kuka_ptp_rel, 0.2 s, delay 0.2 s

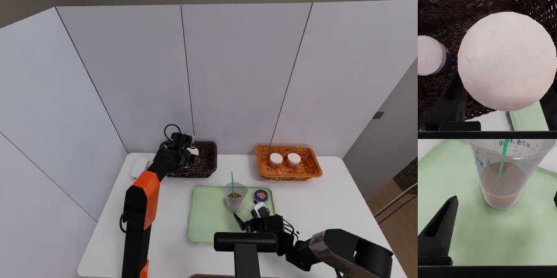R joints 53 100 -21 -60 -20 5, 283 -59 98, 80 49 -34, 52 -85 0, 96. L joints -18 121 -113 37 0 1, 500 176 147, 62 -20 -76, -31 -95 0, 60. Camera -76 57 858, 70 4 -71, 4 -100 -2

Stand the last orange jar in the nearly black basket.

R: PTP_REL {A1 -0.29, A2 0.79, A3 -0.37, A4 -0.45, A5 0.23, A6 -0.11}
L: PTP_REL {A1 0.04, A2 2.48, A3 -0.88, A4 -1.11, A5 0.01, A6 -0.05}
L: GRIP(49.1)
